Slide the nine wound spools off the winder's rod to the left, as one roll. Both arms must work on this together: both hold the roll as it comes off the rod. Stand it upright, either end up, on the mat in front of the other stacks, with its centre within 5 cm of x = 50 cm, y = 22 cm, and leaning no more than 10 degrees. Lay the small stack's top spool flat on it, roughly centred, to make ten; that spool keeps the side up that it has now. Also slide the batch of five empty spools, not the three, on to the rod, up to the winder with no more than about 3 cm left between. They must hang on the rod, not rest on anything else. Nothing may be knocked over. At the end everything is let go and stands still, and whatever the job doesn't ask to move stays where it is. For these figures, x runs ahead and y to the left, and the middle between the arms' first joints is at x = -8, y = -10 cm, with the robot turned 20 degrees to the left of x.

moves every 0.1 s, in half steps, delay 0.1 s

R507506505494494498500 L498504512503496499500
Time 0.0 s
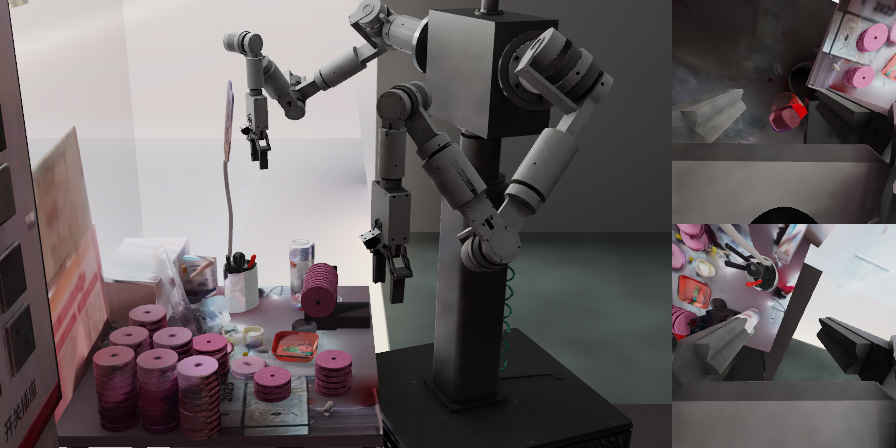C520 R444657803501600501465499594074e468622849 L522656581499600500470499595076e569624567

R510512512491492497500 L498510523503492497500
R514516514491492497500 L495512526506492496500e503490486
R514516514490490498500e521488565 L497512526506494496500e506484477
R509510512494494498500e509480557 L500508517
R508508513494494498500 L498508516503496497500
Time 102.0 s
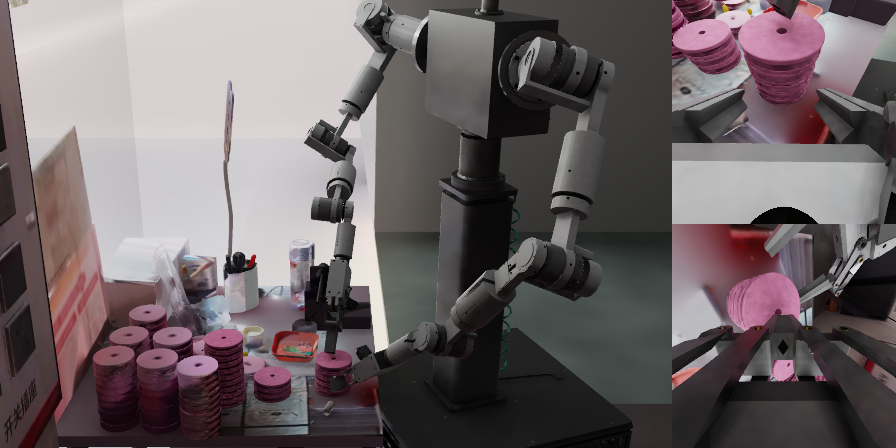C520 R495730664486576436484435426000e504643793 L505744651457567561581500558074e587631568

R500502500 L497504503
R500504500 L497502501
L499502502
L499504502
R500502500 L499504502
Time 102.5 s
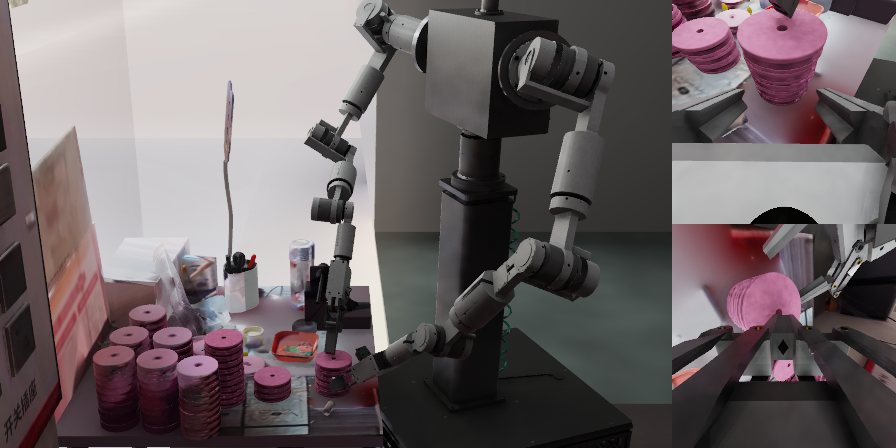C520 R495731664486576436484435426000e505643793 L504745652457567561581500558074e586632569

R500504500 L499504502
R500504500 L497504503
L497504503
R500502500 L499504502
L499504502
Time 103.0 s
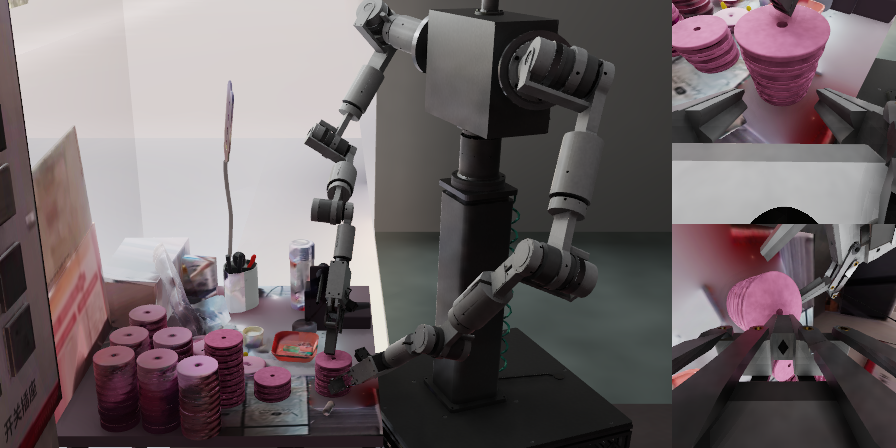C520 R495731664486576436484435426000e505643793 L504746652457567561581500558074e586632570

R500504500
R502506501
R500504500
R500504500
R500500500
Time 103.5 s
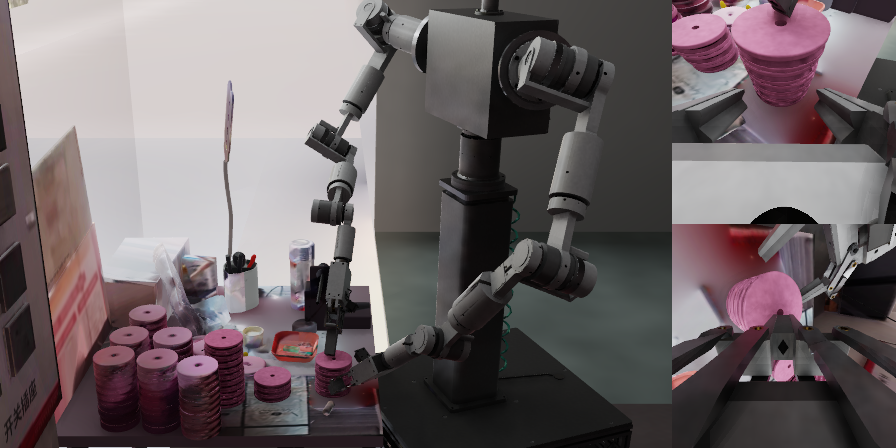C520 R495732664486576436484434426000e505643793 L504747652457567561581500558074e585633570

R500500500
hold
hold
R499504502
R499504502
R501504503
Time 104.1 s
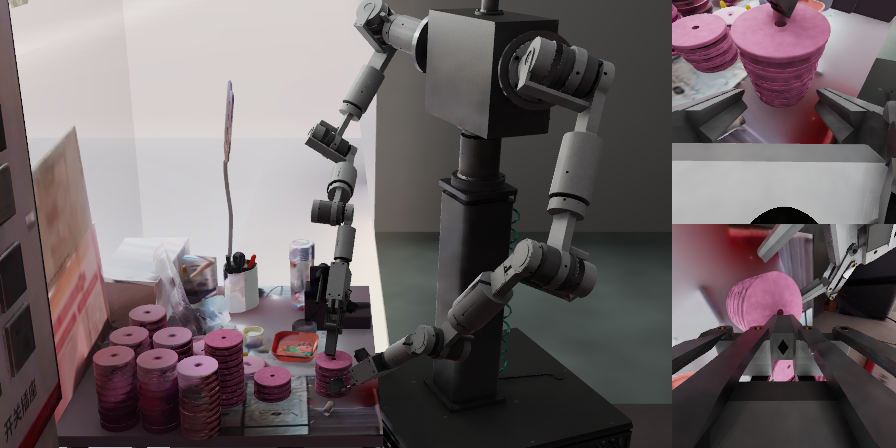C520 R495732663486575436484434426000e505643793 L504747652457567561581500558074e585633570

R501506503
R501506504 L501500498
R501506504
R501508504
R501508504
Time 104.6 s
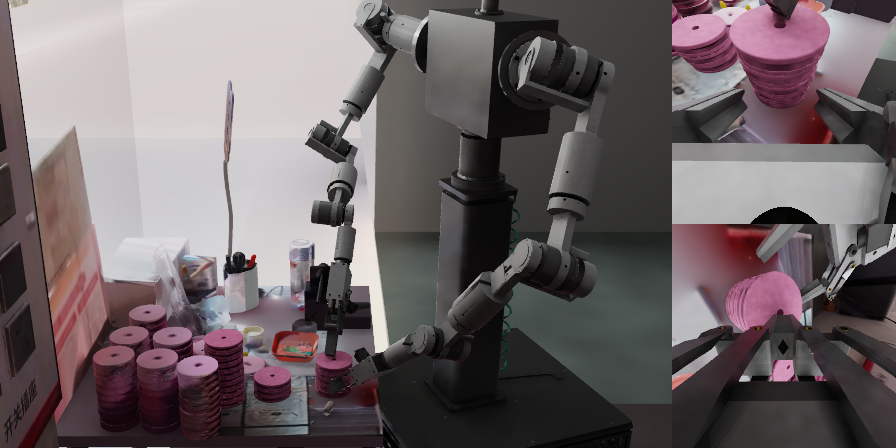C520 R495732663486575435485434427000e505644793 L504747652457567561581500558074e585633570

R501508504
R500508506
R501506504
R501506504
R502504505
R502506505
R501506504
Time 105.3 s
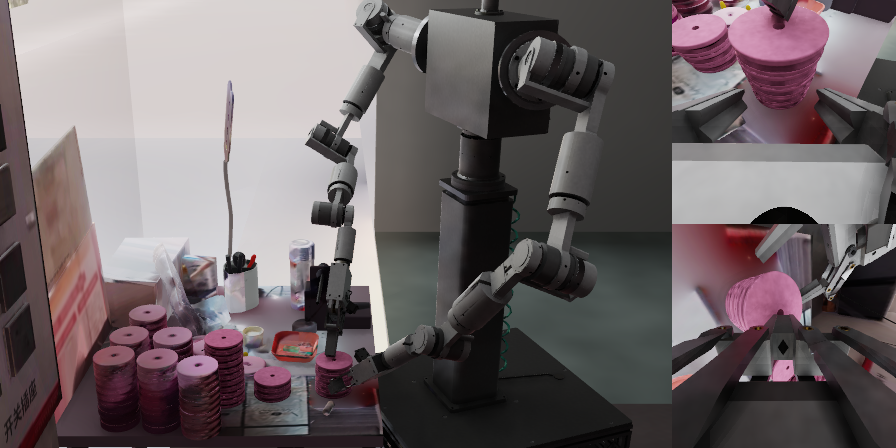C520 R495732663486574435485433427000e505644793 L504747652457567561581500558074e585633570

R501504504
R501506504
R501506504
R502506505 L495502507
R500506506 L491504512
R501504504 L491502512
R501506504 L492500510
R502506505 L490502509
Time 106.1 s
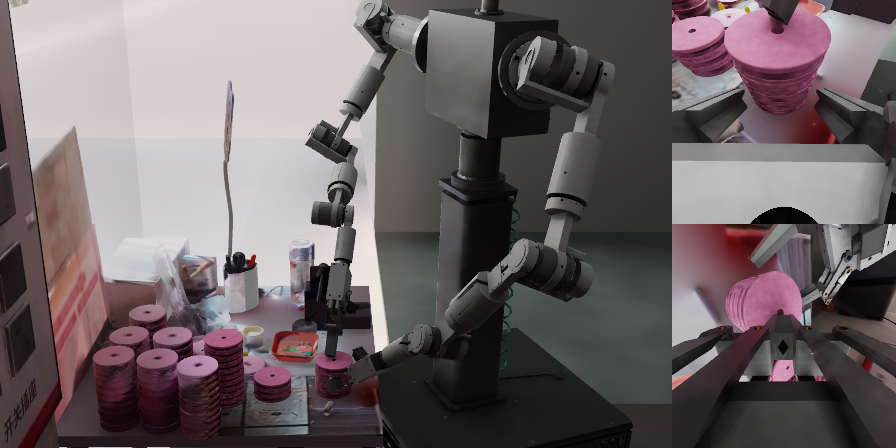C520 R495732663486574435485433427000e505644793 L502747655457566561582500558074e584633572

R502504505 L493502508
R501506504 L495500509
R501506504 L495500507
R501504504 L496500505
R501506504 L495500507
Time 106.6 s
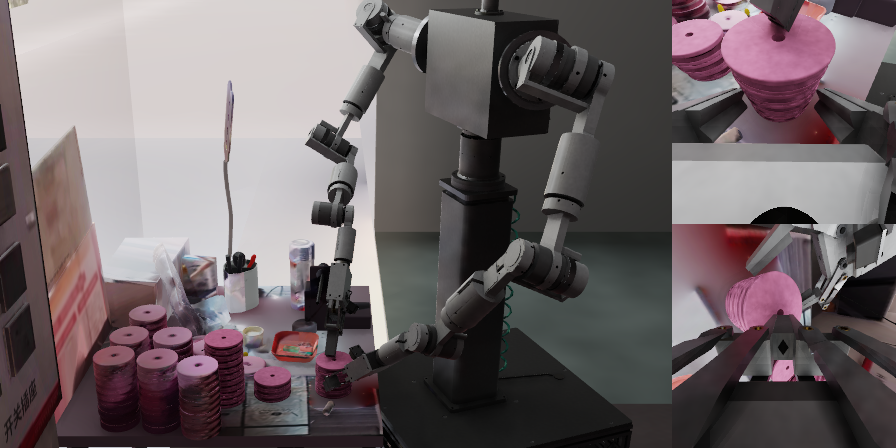C520 R495732663486574435485433427000e505644793 L501747656457566561581500558074e583634573

R501506504 L495500507
R502504505 L496498505
R501506504 L496500505
R501506504 L496500505
R502504505 L498498506
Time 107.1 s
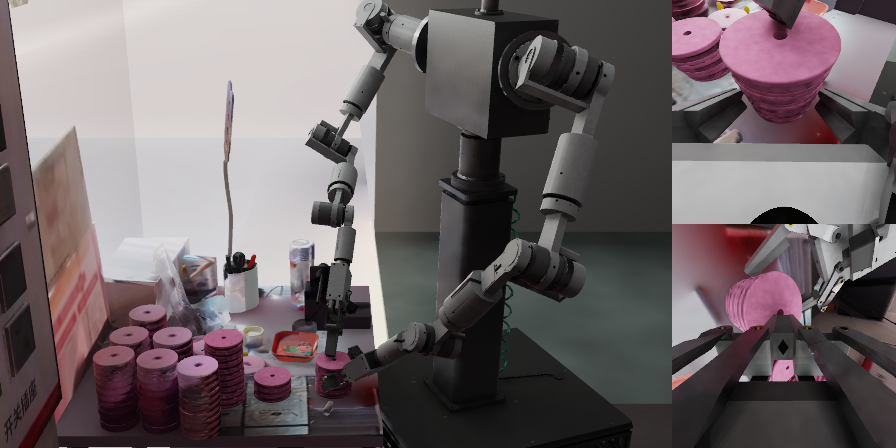C520 R495732663486574435485433427000e505644793 L500748657457567560581500558075e582634574

R500506506 L497500503
R501506504 L496500505
R501506504 L498498506
R502506505 L498498506
R501504504 L498500506
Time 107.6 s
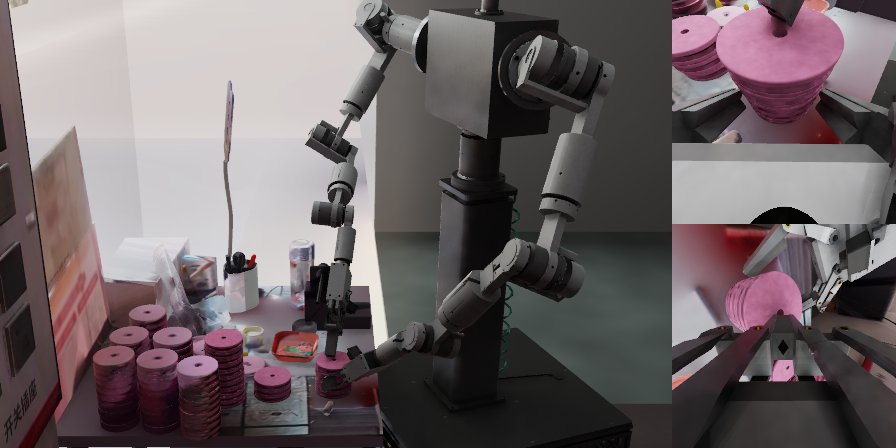C520 R495732663486574435485433427000e505644793 L500748657457568560581500558076e581634575

R501506504 L496498505
R501506504 L495498507
R502504505 L495498507
R501506504 L495498507
R501506504 L499498504
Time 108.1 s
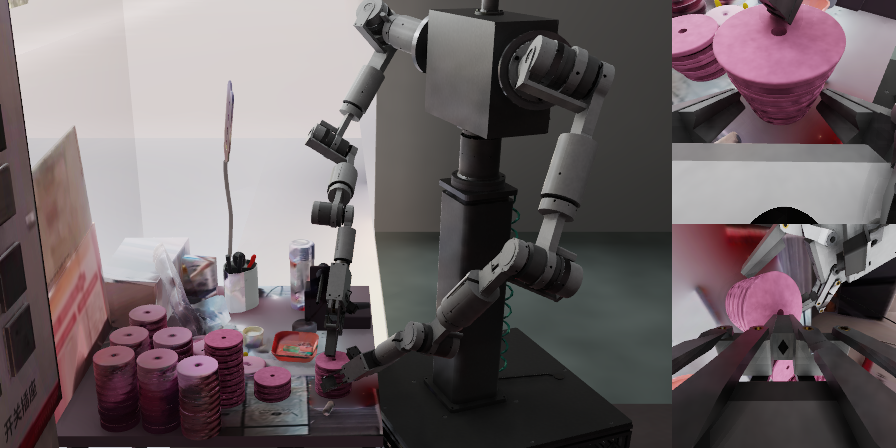C520 R495732663486574435485433427000e505644793 L499749658457568560582500558077e581634575

R502506505 L499498504
R501506504 L498498506
R501504504 L499496504
R502506505 L499496504
R501506504 L499498504
R500504506 L499498504
R501506504 L499496504
R501506504 L499496504
R502506505 L498496506
R501506504 L498498506
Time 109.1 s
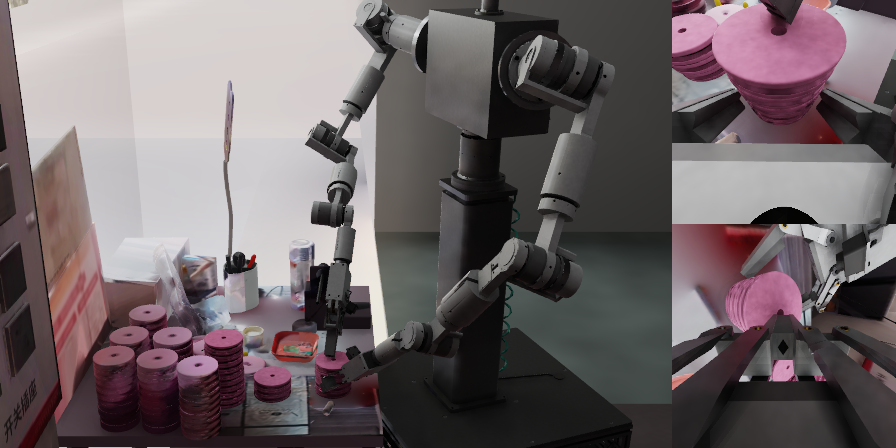C520 R495732663486574435485433427000e505644793 L499749658457568559581500558077e581634576

R500506506 L497498508
R501506504 L495496507
R501504504 L495496507502500501507
R502504505 L497498509
R501506504 L497498509
R501506504 L495496509
R502506505 L495496509
R502506505 L497496508
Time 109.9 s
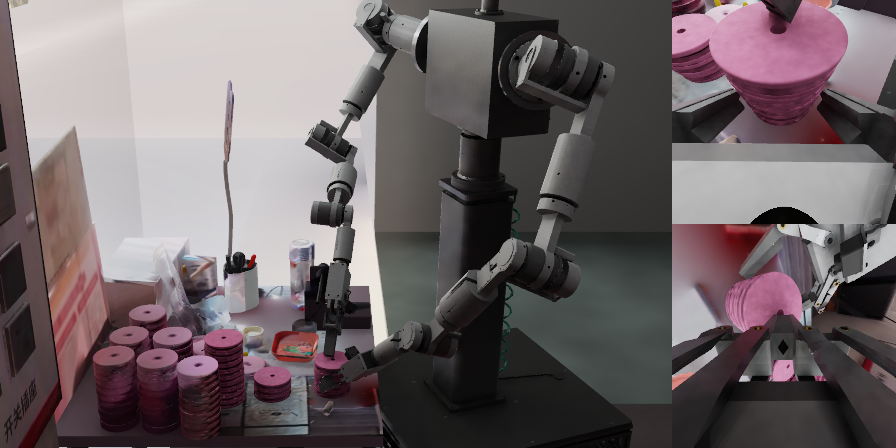C520 R495732663486574435485433427000e505644793 L499749658457568559581501558078e580635576

R502506505 L498496506
R502506505 L498496506
R502506505 L498496506
R502506505 L500496506
R502506505 L500496506
R502506505 L498496506
R502506505 L498496506
R502506505 L501496503500500500490
R502506505 L502496501
R502506505 L502496501
R502506505 L503494503
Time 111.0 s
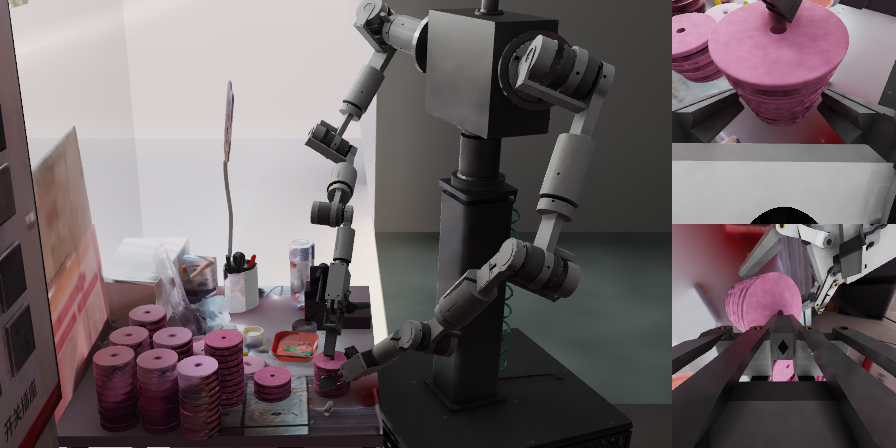C520 R495732663486574435485433427000e505644793 L498749658457568559581501558078e580635576

R502506505 L504496501
R501506504 L502496501
R501504504 L502496501
R501504504 L502496501
R501506504 L502496501
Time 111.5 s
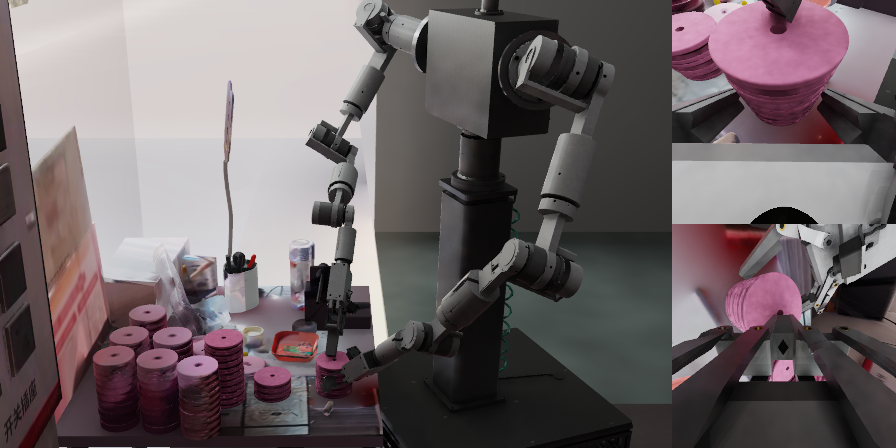C520 R496732663487574435485433427000e506644793 L500749658457568559581501558078e581635576

R502506505 L499496502
R501506504 L499496502
R501506504 L500496500
R501504504 L503498499
R501504504
R500506506 L500498500
R500506506 L501498498
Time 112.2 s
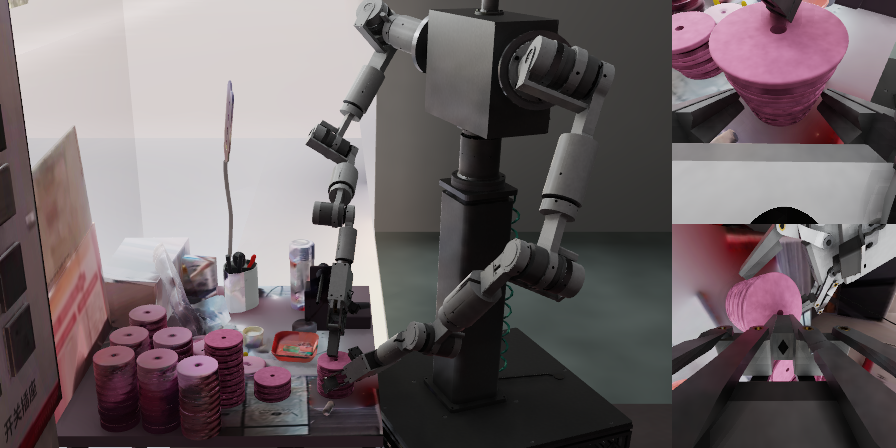C520 R497732662487574434484433427000e506644792 L500749658457568559582501558078e582635575

R501506504
R501506504
R500504506
R498506506
R499506504
R501504504
R500506506
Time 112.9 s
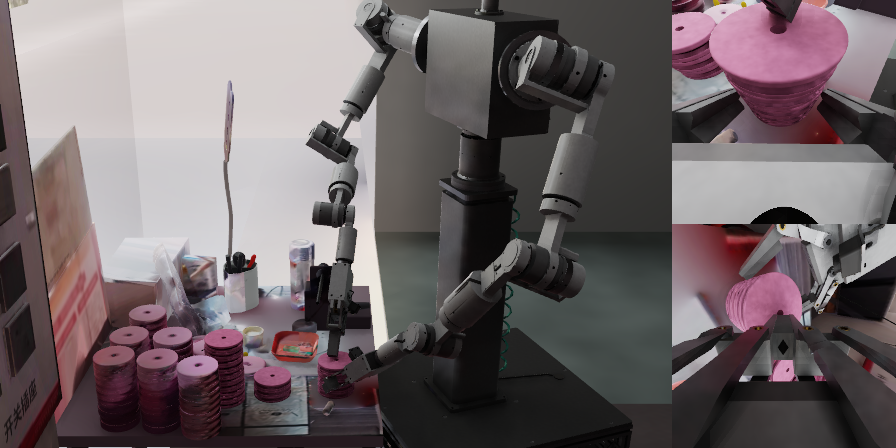C520 R497732662487574434484433427000e506644793 L501749657457568560582500558078e582635575

R498506506
R501504504
R501494509
R502484513
R502480513
R502480511
R505482515498502499540
R508484518497502501540
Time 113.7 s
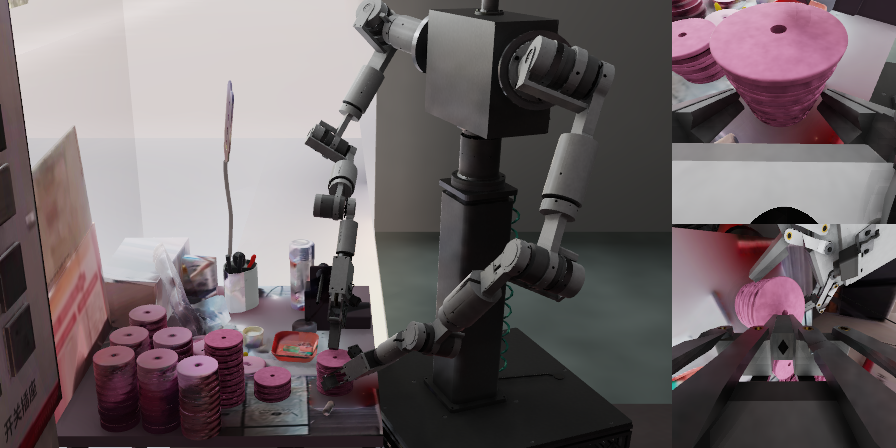C520 R497728667487576436484435426003e505645797 L500748658457567561582500558078e582634575

R508484520497502501540
R508484520497502501540
R506488519497502501534
R508490520497502501523 L501496498501496496490
R509490522496502501509 L501490498503494492490
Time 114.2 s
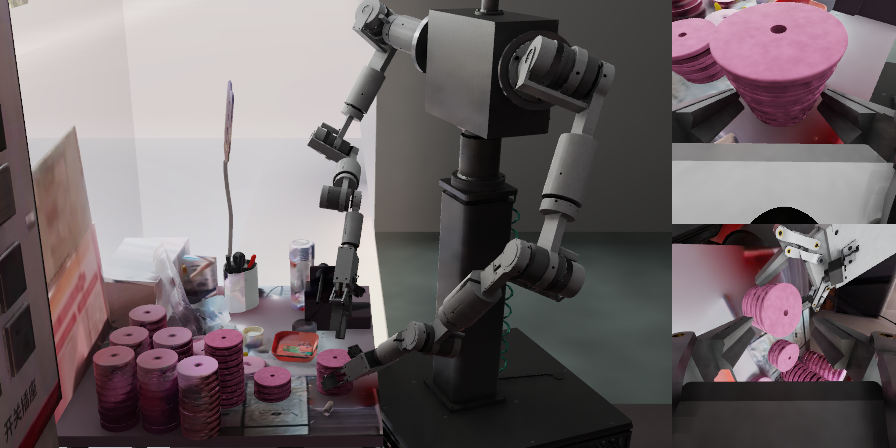C520 R500724671485574434484432428068e507648804 L500748659457567561581499558078e582634575

R511490523496504501500 L501488496503494492490
R510492525497504501500 L498488495502494494490
R511492523496502501500 L499490496502494494490
R511490523496502501500 L499490496503492492490
R509492522497504501500 L499490496502494494490
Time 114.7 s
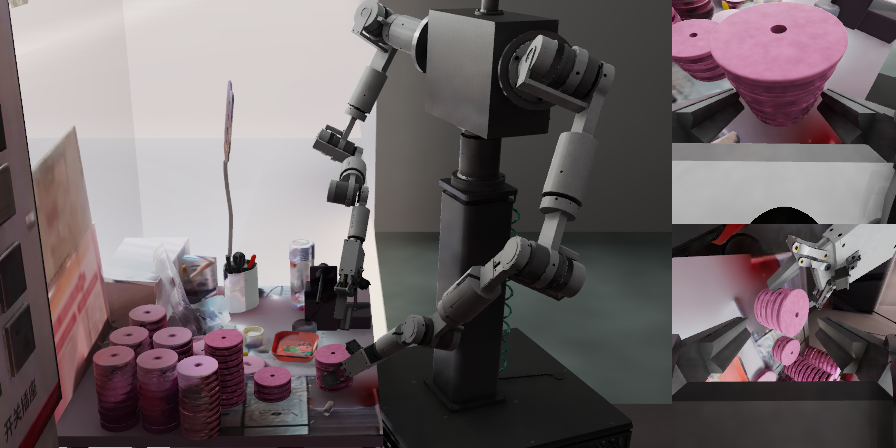C520 R502722677483571432482430431072e510650812 L500744658457567560578493562078e581632572

R510492521497504501500 L499490496502494494490
R511492523495502502500 L501492496503492492490
R511492523495502502500 L499492496501494492490
R511490523496504501500 L499490496501494492490
R511490523 L499490497503492492490
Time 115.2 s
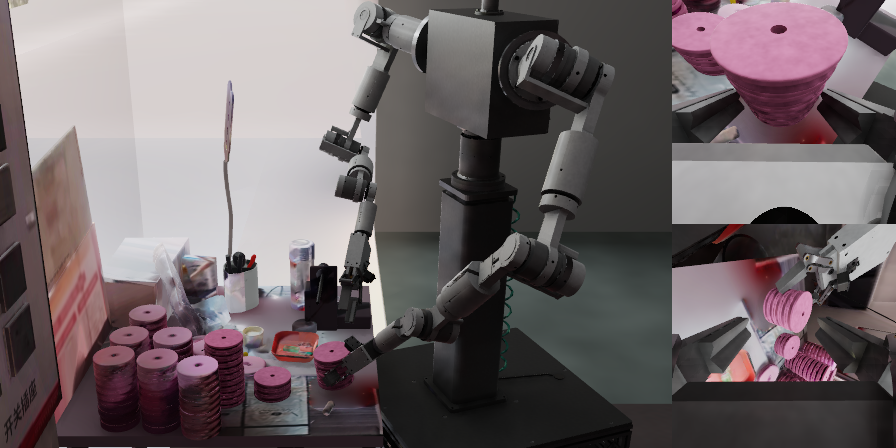C520 R505719683480568430481427435072e516652820 L500742657459569559572486568078e579629569

R510490525497502501500e511502529 L499492497503492492490
R508492518496502501500 L501494498502494494490
R508494520495504502500 L499492497502494494490
R509490522495504502500 L499492497503492492490
R513490524496504501500 L499490497503490491490
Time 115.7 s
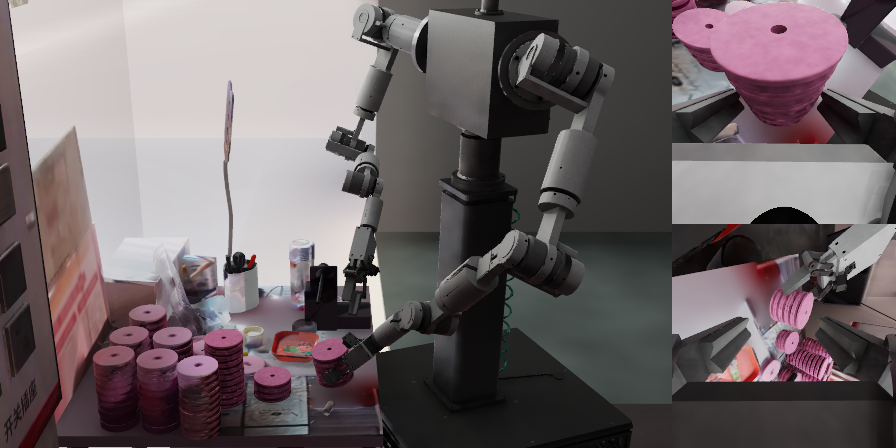C520 R507716689477565428480424438072e521653828 L500739656459571558566479572078e578627567

R511490523496504501500 L498490499503490491490
R511490523495504502500 L498492499503492491490
R511488523492506504500 L498490499503490491490
R513488522492508504500 L496490499502490490490
R513488522492508505500 L498490499502490488490
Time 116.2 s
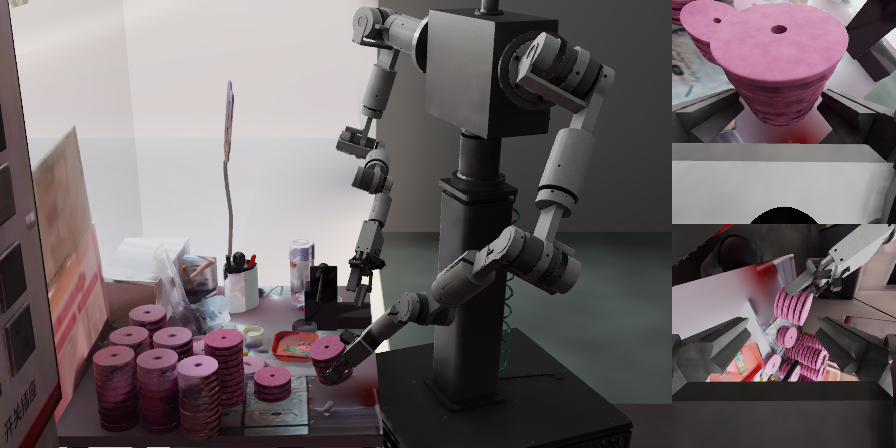C520 R510713695472560425479420444072e530653836 L500737656461573557557471577078e576625565

R511488523492508505500 L496490501504490489490
R510490519492508504500 L497492501503492492490
R511490517492508504500 L497492501503492492490
R512488519490508505500e563488521 L497490501504488489490
R515488523490510505500e572484518 L496490501504488489490
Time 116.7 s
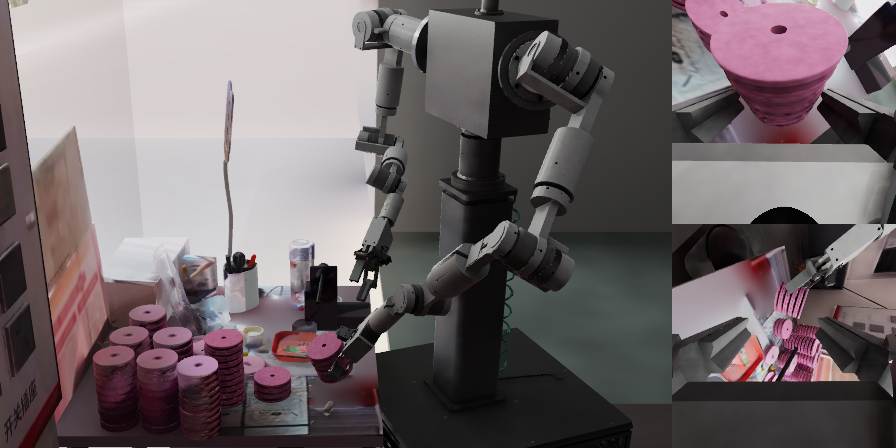C520 R511710700464554424478416451072e544651842 L499735657463574556548464580078e573622564

R513486522492510505500 L497490503504488489490
R510494512496506505500 L497494501503494492490
R509494512494508504500 L497492503503492491490
R511486517487512506500 L494488504503486486490
R514484520487512508500 L492486505503486486490
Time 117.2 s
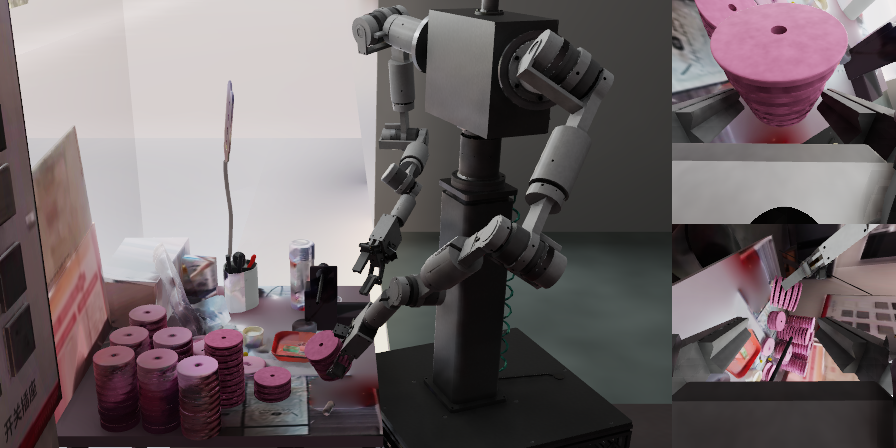C520 R513705705453543423478410462072e565646844 L499733657465577554534456583078e569619563

R515494516494506504500e614442456 L494490504503490491490
R519498518494508504500e448524538 L494492504503490491490
R512488519488512509500 L495492507505488485490
R510472521485514518500e409542539 L495490509505486485490
R505480510493506514500 L494490506503490492490e493496502
